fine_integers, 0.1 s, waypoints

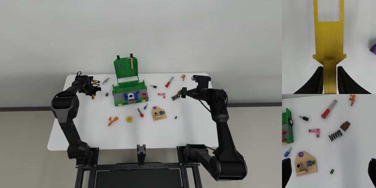R 276 -292 307, 56 9 -82, -1 -99 -12, 98. L 409 323 72, 13 1 -99, 9 -100 0, 15. Camera -126 -9 991, 50 -1 -87, -2 -100 1
27577,-29174,30713,-28971,702,-8858,9810,40914,32268,7203,-31299,-1384,-2011,1520

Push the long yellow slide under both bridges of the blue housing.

27573,-29132,30701,-28926,779,-8775,9980,39525,30244,8055,-31133,5150,-2244,0
